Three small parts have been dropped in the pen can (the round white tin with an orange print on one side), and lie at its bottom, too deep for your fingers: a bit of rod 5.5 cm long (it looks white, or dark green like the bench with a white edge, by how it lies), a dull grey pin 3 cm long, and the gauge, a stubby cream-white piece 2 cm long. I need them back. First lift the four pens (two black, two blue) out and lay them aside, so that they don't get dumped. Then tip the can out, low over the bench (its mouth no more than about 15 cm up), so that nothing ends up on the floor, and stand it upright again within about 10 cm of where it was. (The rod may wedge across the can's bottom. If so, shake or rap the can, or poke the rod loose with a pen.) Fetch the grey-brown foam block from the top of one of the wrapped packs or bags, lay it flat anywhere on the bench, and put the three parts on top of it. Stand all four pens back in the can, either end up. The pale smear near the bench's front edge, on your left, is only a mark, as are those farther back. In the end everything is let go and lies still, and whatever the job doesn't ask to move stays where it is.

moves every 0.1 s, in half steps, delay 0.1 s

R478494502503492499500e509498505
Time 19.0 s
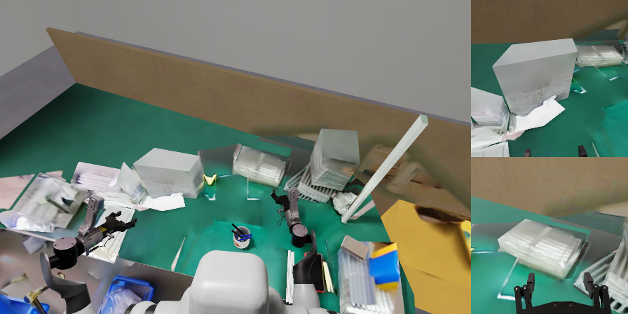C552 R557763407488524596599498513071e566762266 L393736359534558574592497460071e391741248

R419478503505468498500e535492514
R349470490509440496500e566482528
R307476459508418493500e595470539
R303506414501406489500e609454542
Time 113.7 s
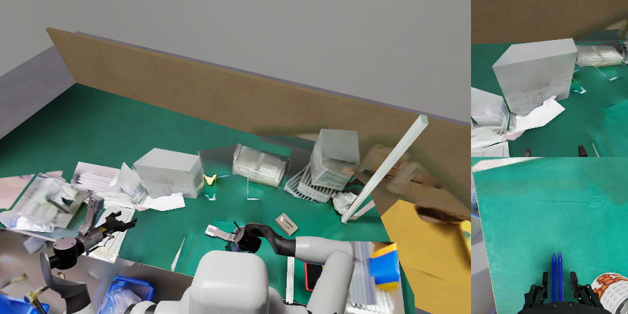C552 R490794343464592515539500592032e590721317 L393736359534558574592497460071e391741248

R496518498496500491500e476464533
R502510505502500492500
R501504503
Re497490505
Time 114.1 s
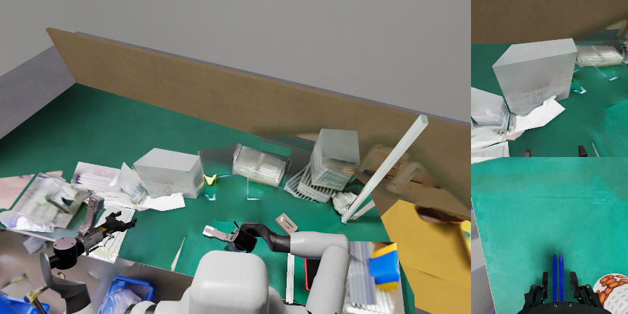C552 R490796343469594514540500592032e586717321 L393736359534558574592497460071e391741248

Re497490505
hold
hold
hold
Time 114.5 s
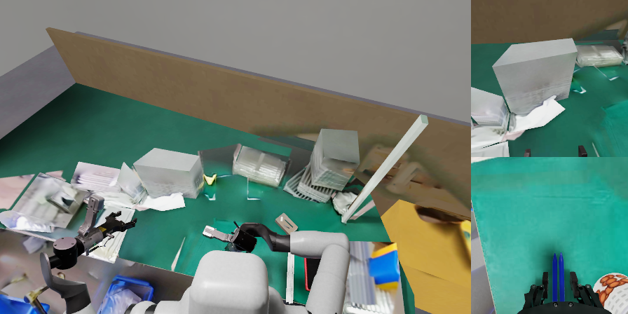C552 R490796343469594513540500592032e586716322 L393736359534558574592497460071e391741248

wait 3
R485522508
R473542513
R479534505
R495528497e485490512
R500526500e490486511
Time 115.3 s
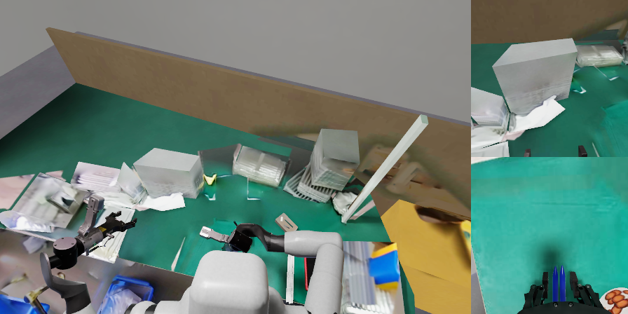C552 R486802344468594514540500592032e581718323 L393736359534558574592497460071e391741248

R504522502499500497488
R502514501500502500489
R501508498500500500473
R504506497498500499479e499494502
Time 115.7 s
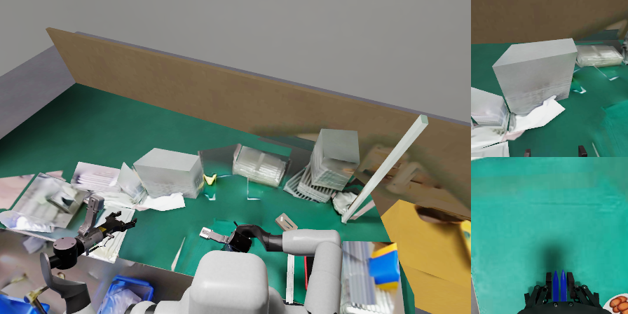C552 R485805345468594514540500592019e580716324 L393736359534558574592497460071e391741248

R504504497498500499486
R504504497498500499486
R504504497498500499486
R504490497
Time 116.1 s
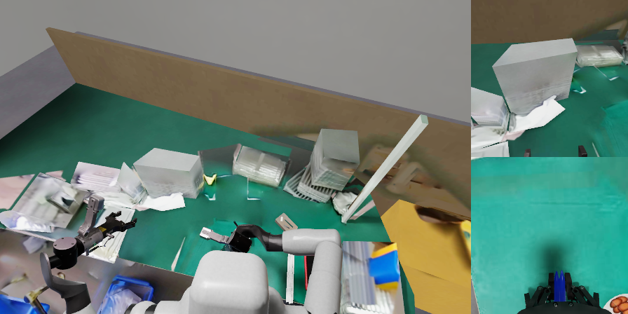C552 R486805345468594514540500592015e580716324 L393736359534558574592497460071e391741248

R504474497
R502460501
R500456504
R500474504e503476508
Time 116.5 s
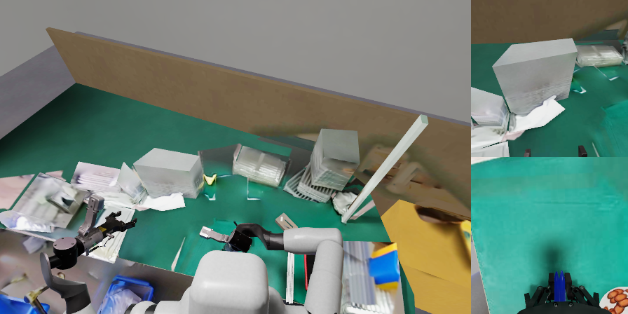C552 R486800343469594513540501592015e581714325 L393736359534558574592497460071e391741248

R499490506e499482506
R503498504
hold
hold
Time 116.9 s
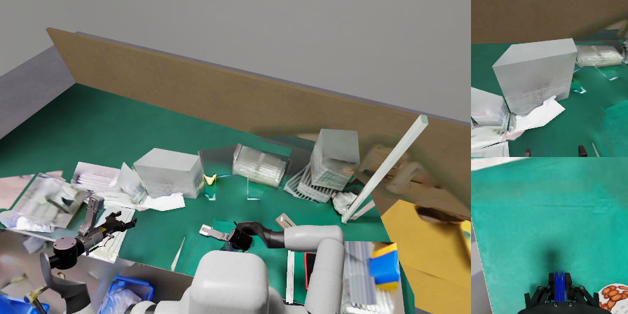C552 R486797344469594513540500592015e582711325 L393736359534558574592497460071e391741248

hold
R502496501503500504490
R504490502506502510490
R509476505510504519490
R513466505515504528490
R516462504516504533490
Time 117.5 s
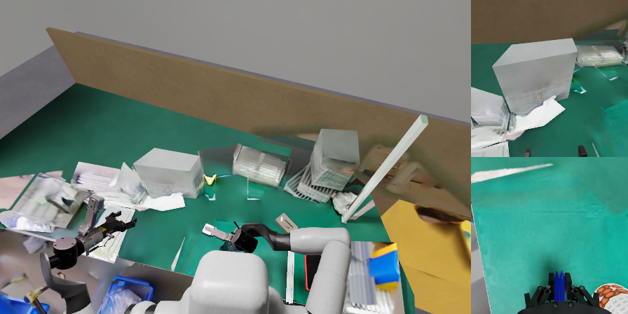C552 R486793346459589520541498591015e588711322 L393736359534558574592497460071e391741248

R519462503516504533490
R519462503514504533490
R519462503514506533490
R521458507517506532490
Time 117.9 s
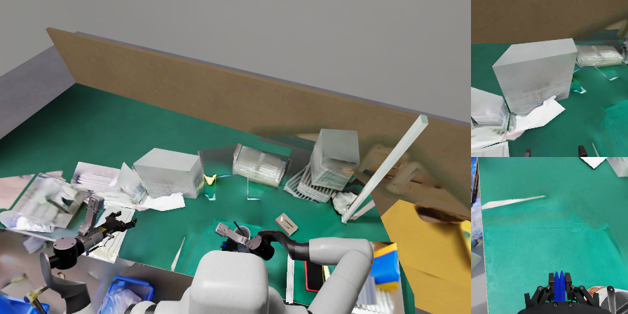C552 R488784348440573532544497590015e602709312 L393736359534558574592497460071e391741248

R525454509519506533490
R532444517520506531490
R536438521521506529490
R538432527524506528490
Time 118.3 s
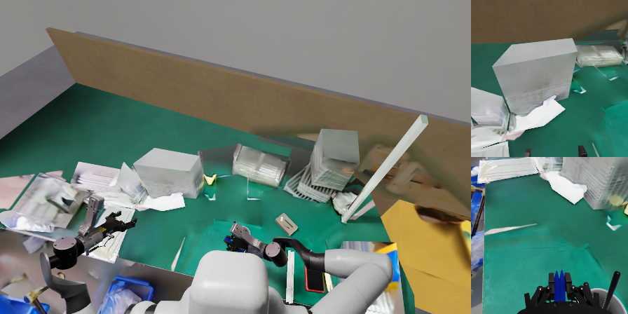C552 R493772351426551544548495587015e612708301 L393736359534558574592497460071e391741248

R540434528524506528490
R533450524524506528490
R525464520523504530490
R515484510521504529490
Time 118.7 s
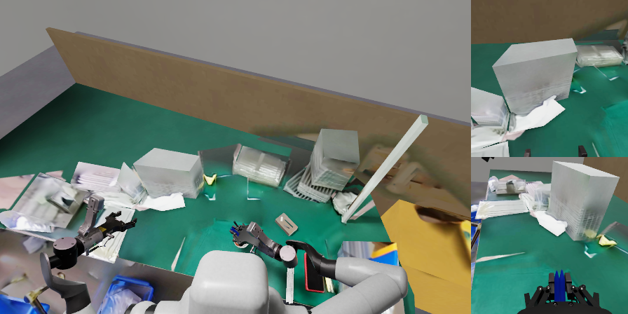C552 R499758357418521554553490584015e616708293 L393736359534558574592497460071e391741248

R509500505521504529490
R503510499518502530490
R501516498518500530490
R505530498512502520490
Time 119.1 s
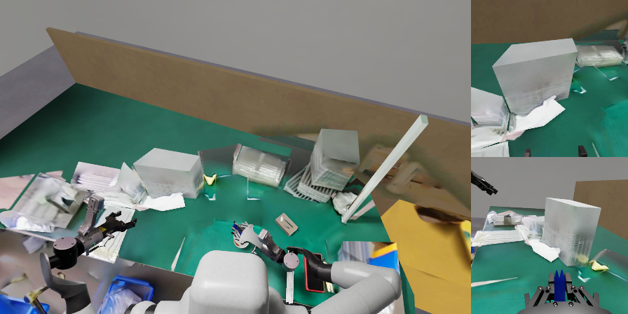C552 R500756358417497556556489582015e614713293 L393736359534558574592497460071e391741248

R508544497508502511490
R513552498
R512554499
R509538500
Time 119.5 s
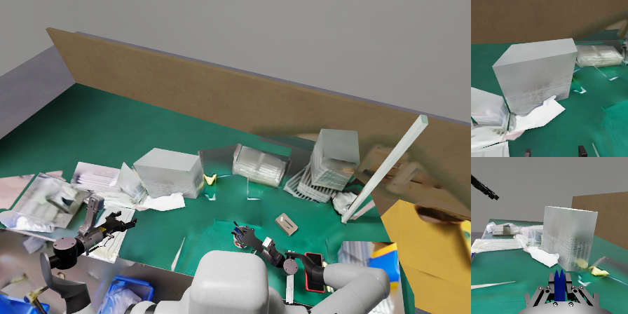C552 R502764357418487556558489581015e610721295 L393736359534558574592497460071e391741248

R506532497
R506532497
R506532497
R506526497
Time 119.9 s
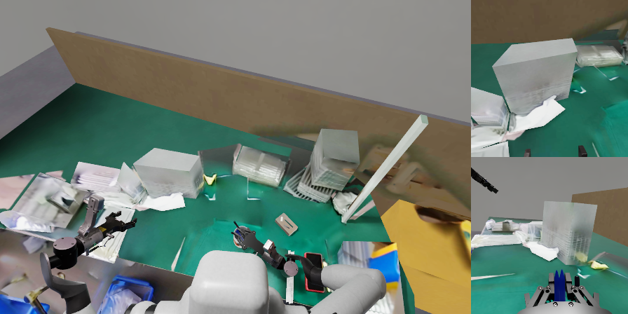C552 R503770357418487556558489581015e608724295 L393736359534558574592497460071e391741248

R504520497
R504518497
R504518497e498514487
R504520497e499516486
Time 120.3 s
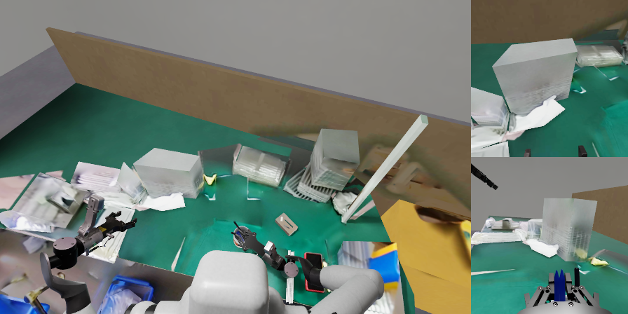C552 R504773357418488556558489581015e607726295 L393736359534558574592497460071e391741248

R504516497
R501508498
hold
hold
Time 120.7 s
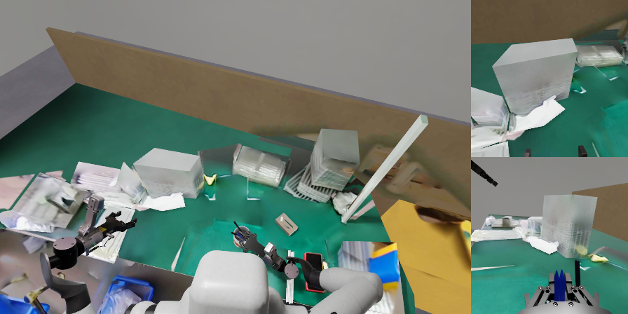C552 R505776357419488557558489581015e607728294 L393736359534558574592497460071e391741248

hold
R498500499500500500517
R500500500500500500517
R500500500500500500514
hold
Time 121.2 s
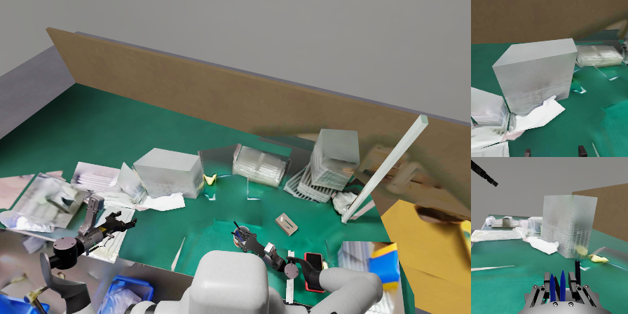C552 R505776357418488557558489581029e607728294 L393736359534558574592497460071e391741248

hold
hold
hold
R512482490
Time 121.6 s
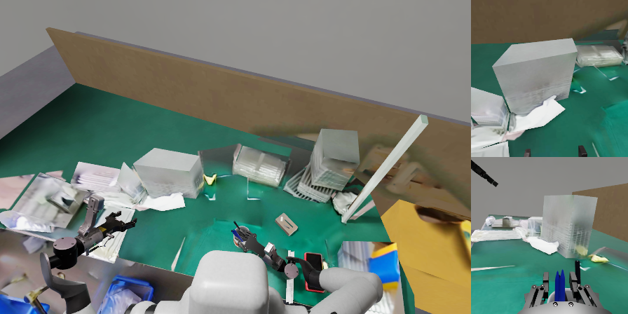C552 R505776357418488557558489581030e608727293 L393736359534558574592497460071e391741248

R525464482
R544432473500500500540
R551410468500500500540
R544418473500500500530
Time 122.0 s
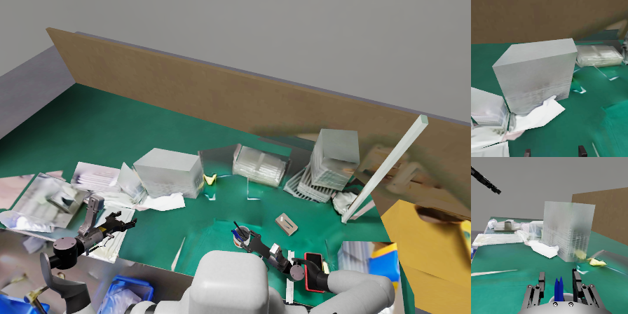C552 R510766352418488556557490581051e613721289 L393736359534558574592497460071e391741248

R530436482500500500510
R515468492
R507488499
hold
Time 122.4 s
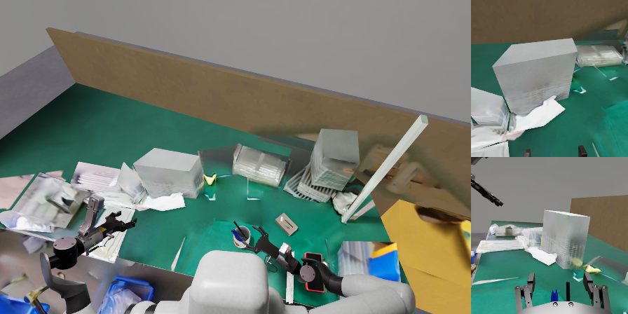C552 R515756349418487556557490581070e619712283 L393736359534558574592497460071e391741248

hold
hold
hold
hold
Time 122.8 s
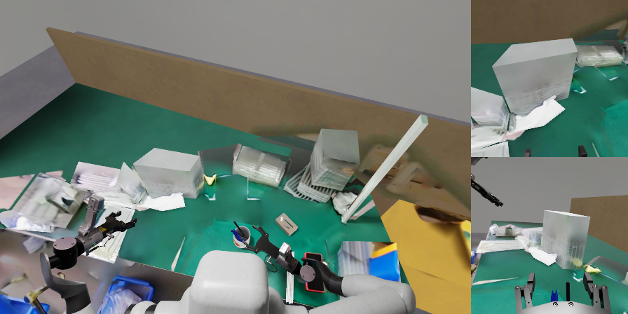C552 R515756349418487556557490581070e619711283 L393736359534558574592497460071e391741248

hold
hold
hold
hold
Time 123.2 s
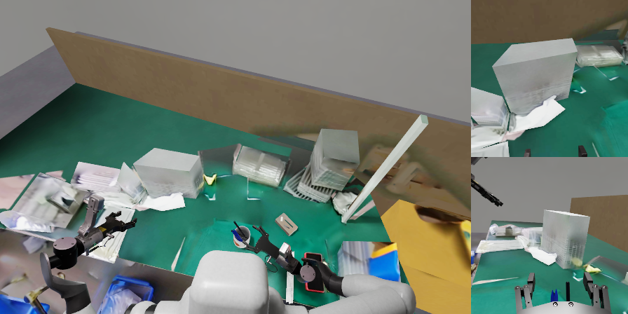C552 R515756349418488556557490581070e620711283 L393736359534558574592497460071e391741248

hold
hold
hold
hold
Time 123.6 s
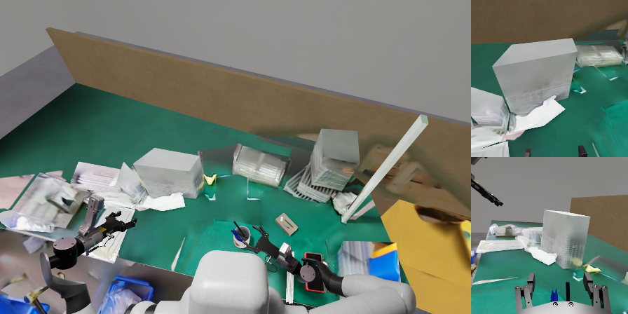C552 R515756349418488556557490581070e620711283 L393736359534558574592497460071e391741248

done
